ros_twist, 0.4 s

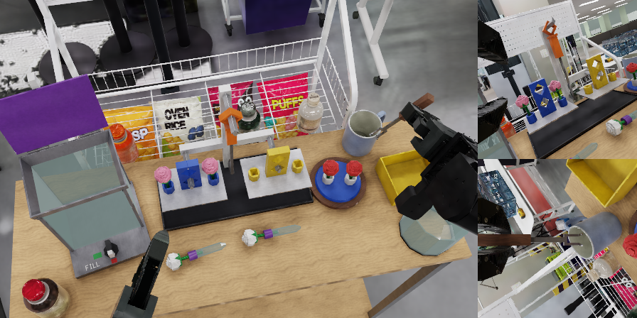R 626 -362 301, 86 -13 -50, 37 82 43, 15. L 446 168 287, 90 -35 -26, -10 41 -91, 48. Camera 152 77 1088, 47 -8 -88, -17 -99 0

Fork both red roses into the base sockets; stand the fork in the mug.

right_twist: {linear: {x: 0.057, y: -0.018, z: -0.006}, angular: {x: -0.10, y: -0.01, z: 0.08}}
right_gripper: {position: 0.000}
left_twist: {linear: {x: 0.000, y: 0.000, z: 0.000}, angular: {x: 0.00, y: 0.00, z: 0.00}}
left_gripper: {position: 0.048}
